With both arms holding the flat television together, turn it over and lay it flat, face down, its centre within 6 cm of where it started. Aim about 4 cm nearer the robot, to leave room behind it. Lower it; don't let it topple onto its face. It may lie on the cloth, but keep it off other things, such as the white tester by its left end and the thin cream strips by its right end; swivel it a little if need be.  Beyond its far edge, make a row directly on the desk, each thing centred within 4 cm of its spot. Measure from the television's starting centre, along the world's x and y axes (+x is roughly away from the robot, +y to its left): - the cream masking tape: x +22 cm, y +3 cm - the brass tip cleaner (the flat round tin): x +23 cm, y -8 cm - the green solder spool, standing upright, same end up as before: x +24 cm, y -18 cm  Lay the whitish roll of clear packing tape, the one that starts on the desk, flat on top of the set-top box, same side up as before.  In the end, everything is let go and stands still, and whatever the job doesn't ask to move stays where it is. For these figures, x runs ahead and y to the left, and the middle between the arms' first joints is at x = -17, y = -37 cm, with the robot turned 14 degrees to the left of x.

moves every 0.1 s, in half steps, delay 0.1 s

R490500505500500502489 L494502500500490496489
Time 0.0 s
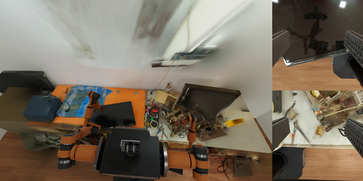C551 R603787367502597523599501489073e619766306 L402782401499600499600501494072e393753349

R478506503498500506489 L490498503500482494489
R457508511499498512492 L478502501499460488492
R437510518499498518500 L466506502499442482500
R419512527497496522500 L460508502497434478500
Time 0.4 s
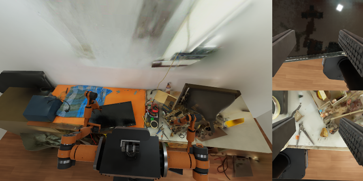C551 R598787370496597523599506490060e616766307 L398783401506600498598494517060e394753348

R410514532497496524500 L460510504497432476500
R404512532500496526500 L458508505499430476500
R404512530500496526500 L458508505497430478500
R406512530498496526500 L458508505495430478500
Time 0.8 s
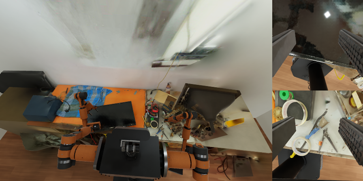C551 R580789377479595523597523493060e606768310 L389786401523597502575481564060e395754347

R406512532498496526500 L458508505493430476500
R404514532498496526500 L458508503488432475500
R404514530498496526500 L458506503486432475500
R404514530498496526500 L456506505484434475500
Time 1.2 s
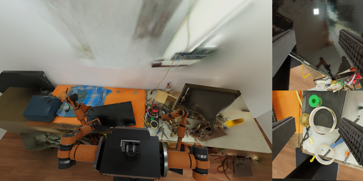C551 R562791385462590522591540495060e596769312 L381789401537592509529479593060e396752348

R406516530498496528500 L456508505482436473500
R406518530498496528500 L456506505478436471500
R406518528498496526500 L456506505476438469500
R406518528498496526500 L458506505474440468500
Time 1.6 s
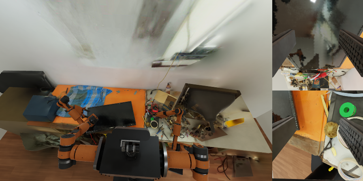C551 R543793393445580521582557498060e587769313 L372792401549586515478496598060e392748352

R406518530498496528500 L458504505474440468500
R406518530498496528500 L456504505472442466500
R406518528498496528500 L456504505472444464500
R406518528496494528500 L458504507472444464500
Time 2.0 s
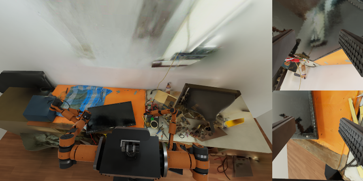C551 R525797401429568519569572500060e579767314 L363795400562576521441527576060e383742355

R408520528496494528500 L458506507472444464500
R417528523498496528500 L460512504470444464500
R425540519498496528500 L462516504468446464500
R448550507495496524500 L470530504466450462500
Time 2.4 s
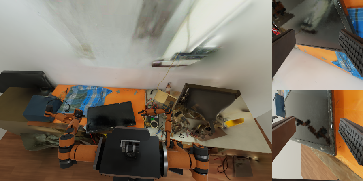C551 R508802408417553516554584503060e573764319 L356798401570564532429560537060e371737354

R470556500495496520500 L478540505466452460500
R482550493497498514500 L490548505470460464500
R488540493497500512500 L500554504472470468500
R490528493496498508500 L502538504481480477500
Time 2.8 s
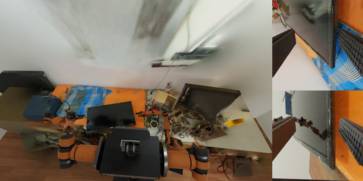C551 R502812409410541514542591503060e574762323 L354808401575553540444583496060e360736349

R492518493496498504500 L498520504489488487500
R494508492 L498508504496494494500
R494504492 L496500504
R494502492 L498496504
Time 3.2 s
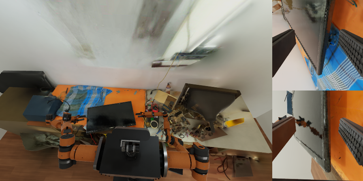C551 R502815409409539513540592503060e576761325 L354813401576550541452586485060e354735345

R493504490 L498496504
R493504490 L498496504
R494502492 L498496504
R496502496
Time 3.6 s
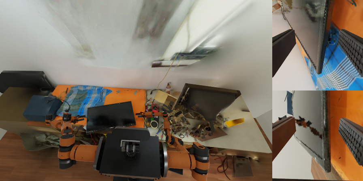C551 R502815409409539513540592503060e576761325 L353813401576550542452586485060e354735345

R498502496
hold
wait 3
R490508503 L508508506
R480518503 L517516509
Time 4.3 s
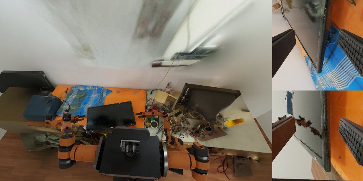C551 R502815408409539513540592502060e575761325 L353813401576550542452586485060e355735345

R468526504498500496500 L525524515
R458530505 L535528520
R456526505 L537526518
R458520505 L535524516
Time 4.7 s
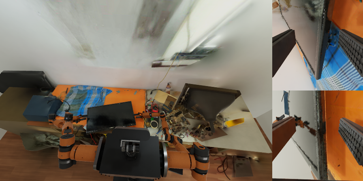C551 R495821409409541513541591501060e574758328 L359817405576550542452586485060e357737346

R470512504 L525516513
R482506503 L516510507
R492502500e494502498 L508504504
Re496504494
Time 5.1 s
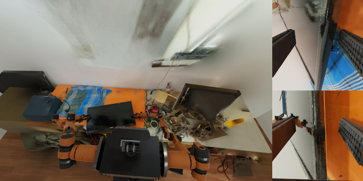C551 R490824409410541512541591501060e573756332 L363820407576550542452586485060e361738347

hold
hold
hold
R500500500500500498460 L500500500502502500460
R500500500500500498460 L500500500502502500460
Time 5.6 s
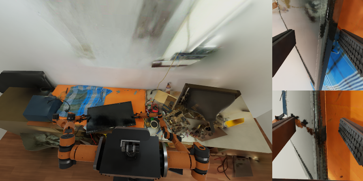C551 R489824410410541513541591501056e572756332 L364820407576550542452586485055e361738347

R498500500500500500460 L498500500500500500460
R500500502500502500469 L500500500500500500468
R500500498500500500474 L500500500498500498468
R498500498498500500474 L500500500500500498468
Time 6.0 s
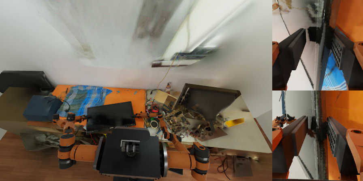C551 R490824410410541513542591502027e572756331 L364820407576549542452587487032e360738347

R498498500498500500474
hold
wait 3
R500496498504500502490 L500492500502502500490
R502492496506500504490 L502486500506504500490
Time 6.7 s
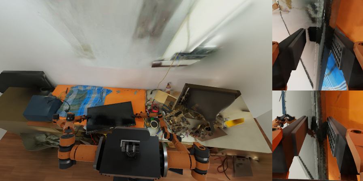C551 R490824410410541513542591502027e572757331 L364821407577549542452587486032e360738347

R504480494514500507490 L506468502514508499490
R504468492523498509490 L508452504520512501490
R505458488531496512490 L510434505528520502470
R507452484537494516490 L512422505536526502471
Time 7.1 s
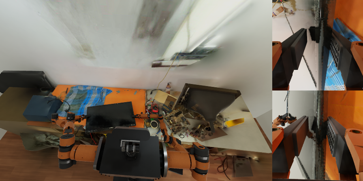C551 R491820408408535517537592511025e571760325 L365814407579545541452588495029e360737348

R507450486541494514490 L512418503538526502471
R507450486543494513490 L512418503538528506490
R507452486545494511490 L512422505539528508490
R507454488543496509490 L512426503539528508490
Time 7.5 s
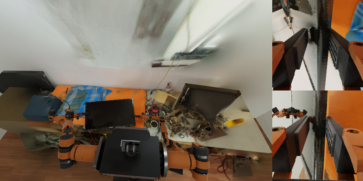C551 R492811405404521520527589537023e571764319 L367797407586537536453584526027e359732351

R505458490542496505490 L510432503539528508490
R503462488542496503490 L510436505539528510490
R503466488542498503490 L510440505537526510490
R503468488542498503490 L508446504535526510490
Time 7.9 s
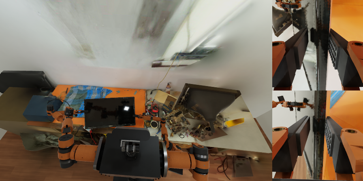C551 R493804403403511522523574563021e570765315 L369784408590535527456570556026e358727354

R503472490542498499490 L506452506537526510490
R503474490542498497490 L506456506537524510490
R501480490540500498490 L506462506537522510490
R501482490540500496490 L506468506537524512490
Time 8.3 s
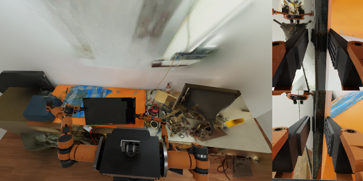C551 R494799401403504523522553582020e569766312 L370775409591536520464549579025e357722357

R501484490542502493490e507512478 L504474508537522512490
R502486492542502493490e507512476 L504476508539522512490
R501492490539502490490 L504482506539520512490
R501490490539504490490 L504488508539520512490
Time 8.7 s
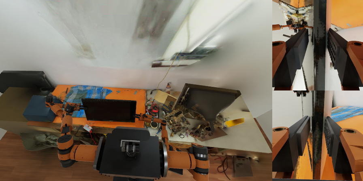C551 R495797400403502525525526593020e570768308 L370770410590540515474523594025e358719360

R499494490541504487490 L502494508539518514490
R500496492539504488490 L502498508541518514490
R499498490539504486490 L503504510541516512490
R501500490539506484490 L501508510541516512490
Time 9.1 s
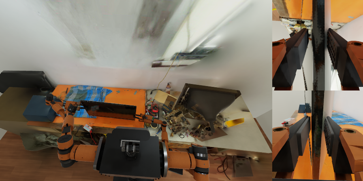C551 R495797399404504529529496596020e569770302 L370770412588545515486494599025e362721361

R499502488537506484490 L501514512541514512490
R499506488537506482490 L501518514543512511490
R499510488537506480490e505512456 L501524514543510511490
R499512488535508480490e507510453 L501530514545510511490
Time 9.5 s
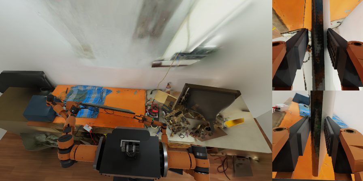C551 R496798397407508535530467589019e567772294 L370773415586547520497465594025e364725359

R499518486535508478490 L501536516545508511490
R497522486535508476490 L501542516545506509490
R497526486532510474490 L501548518545504507490
R497530484532510474490 L501554520543502507490
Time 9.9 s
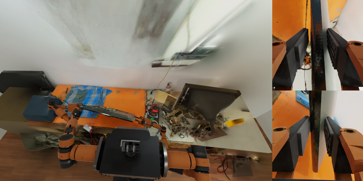C551 R497803396411515544527441576019e567773284 L370782418583546531505438578025e367733356

R495532484529508476490e505504450 L501554518539500508490
R495534486525508478490e513504455 L501552516534498506490
R497534486521508479490 L503548514530498504490
R495532486519506481490 L503546514528500502490
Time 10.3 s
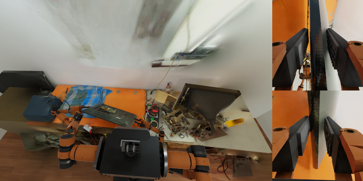C551 R497811393418521553521424562020e568774274 L370794422581541542508421560025e367740350

R495528490517504483490e518504473 L501542514526500502490
R495526490515504485490e585518483 L501536512522498503490
R495520490511504487490 L503528510518498503490
R497516490509502489490e585512507 L502522508516500501490
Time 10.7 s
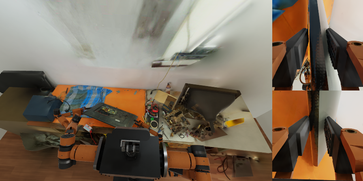C551 R497817392423524559515417554021e576775270 L370803424579535550509413548025e363741346

R496506494508500494490 L502510506512500501490
R496502496506500496490 L498502504508500502490e496502494
R494498496 L502500502
R494496496
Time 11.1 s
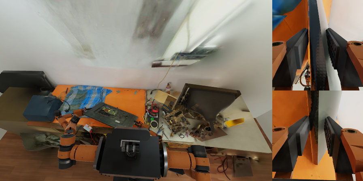C551 R497819391425526561511415551021e588777272 L370806425579533552509411544025e360741345

R496494498 L502496500
R496494498 L502496500
R494492496e490500497 L502496500
R494494496e488500495 L502496500
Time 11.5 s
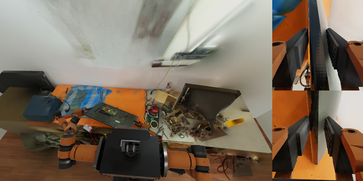C551 R497819391425527561511415551021e591777273 L370806425579533552508410544025e360741344

R494494496 L502496502
R496494498 L502496502
R496494498
R496496498
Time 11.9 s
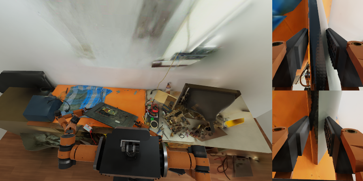C551 R497819391425527561511415551021e590777273 L370806425579533552509410544025e360741344

R496496498
R494488504502498500540 L506492506502500502540
R491480513502498498540 L509486511502500504540
R487482513502496494540 L511494509500500504540
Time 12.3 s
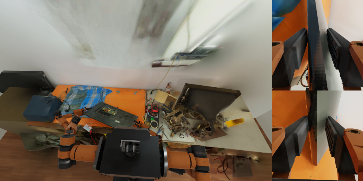C551 R496818392425527560510414550034e591777274 L371805426579533552511410542038e363742345

R489492509502496492523 L506504504498500506520
R486500505503494490508 L502520498499498512500
R484504501503492486500 L500532494499496516500
R486512495505492484500e526498532 L497544490497496516500
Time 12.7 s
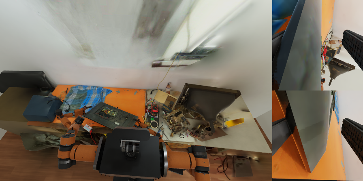C551 R492818393424531557501413549067e594777279 L371807426576539553517411542068e369746345

R489518491505490484500e524498529 L497552486497498516500
R491518491503490484500 L495552488497498518500
R492518493503492484500 L495550490497496516500
R494514492503494488500 L496542494499496514500
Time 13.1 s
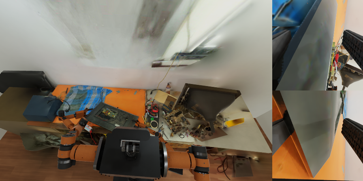C551 R491823391425540553487413547067e597777284 L370817424569550553529414543068e375751342

R496512492503494490500 L496536498499498512500
R500508492502496492500 L492528500499498510500
R506506492500496494500 L488522503498498506500
R511502491 L484514507498500504500
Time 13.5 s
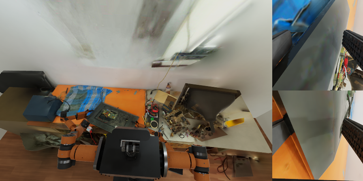C551 R491826389426545550477413544067e598776285 L369824424563555554535417544068e378754341

R516498493 L481508509
R519496491 L477502511
R523496489 L473500512
R525496486 L469498514
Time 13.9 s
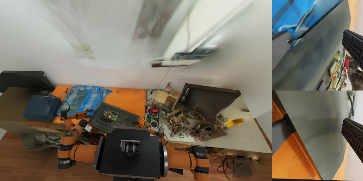C551 R495827387426546549476414544067e601776283 L367826426564556553535418544068e373751342

R527492486 L469498514
R527488486 L467494514
R525484488 L469490514
R514492493 L481492509e484488501
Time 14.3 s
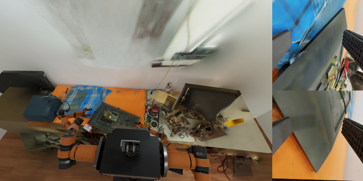C551 R499824385426544550478413544067e605776281 L361825429564556553536418544068e365745344

R504500496 L492496502e502504496
Le510508499
Le510506501
Le508504502
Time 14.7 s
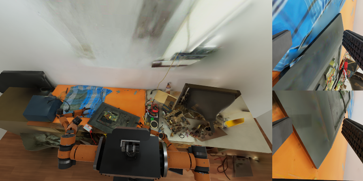C551 R501824384426545550478413544067e607775280 L358823430563556554536417543068e362743344

Le508504502
Le508504502
R502486500 L498488500502500502500e516512497
R504474498496502498500 L498476500502502504500e522516497
R508446496490504499500 L496450502502504504500
R514424495488504499500 L494428502504506506500
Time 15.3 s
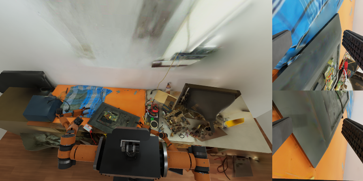C551 R501819384426546550479414547067e607775279 L358819430563556554537418542068e364744344

R545422483480510499500 L496414504506508508500
R572432470470516498500 L500410504507510510500
R606464457466520496500 L546430497511518513500
R625492450464524494500 L594452490515526517500
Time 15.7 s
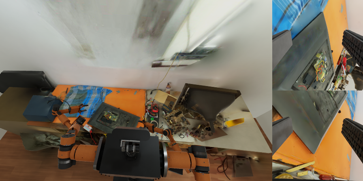C551 R512804379431555547484425564067e609775275 L358801431562558552546418535068e371747345

R635506444462524494500 L625482484515528519500
R633504444464524496500 L635502484517528519500
R633504446462526496500 L643510481515530517500
R633504446462524494500 L641508481515528519500
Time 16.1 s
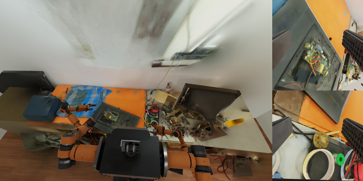C551 R540804367441569541496447585067e620770268 L384797428565561546562423514068e391754344

R633502444462524494500e573464484 L639508482517528519500e594534460
R633500444462526496500 L639510482517530517500e585530455
R635502446464524496500 L639510480515530519500
R633502444462524496500 L639508482515528519500
